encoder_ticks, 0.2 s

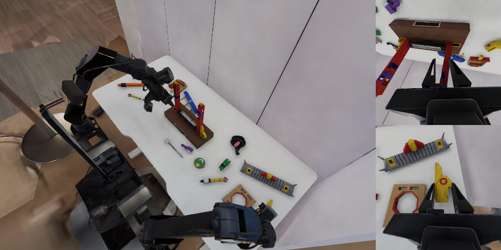R joints -42 134 -32 -62 33 -22, 368 -546 40, 85 -4 -53, -7 -100 -2, 38. L joints -35 122 -92 34 1 147, 384 74 152, 39 -23 -89, 7 97 -22, 33. Camera 30 -471 900, 37 43 -82, 76 -65 0
1566,3568,1687,1341,2426,1800,38,1654,3440,996,2430,2064,3716,33

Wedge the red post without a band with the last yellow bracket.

1565,3514,1732,1371,2498,1743,0,1668,3401,1036,2421,1976,3725,28
